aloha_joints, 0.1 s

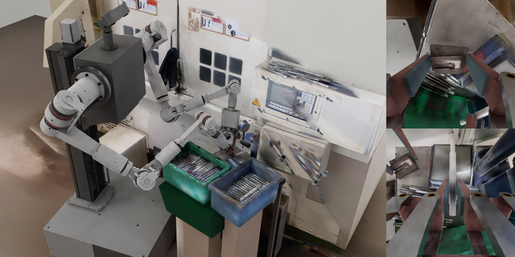R joints 144 -100 -138 -74 33 83 -1, 497 136 103, 35 41 -84, 82 -57 6, 11. L joints 52 115 64 89 -157 118 -72, 446 257 54, 1 -25 -97, 100 2 0, 55. Camera 872 -1411 1333, -28 78 -56, 94 34 0
[0.915, 2.013, 1.111, 1.555, -2.737, 2.060, -1.263, 0.70, 2.514, -1.742, -2.408, -1.292, 0.573, 1.455, -0.010, 0.14]

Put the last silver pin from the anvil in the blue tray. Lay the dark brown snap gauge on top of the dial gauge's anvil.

[0.933, 2.016, 1.171, 1.622, -2.768, 2.054, -1.588, 0.38, 2.529, -1.767, -2.413, -1.402, 0.552, 1.583, 0.056, 0.00]
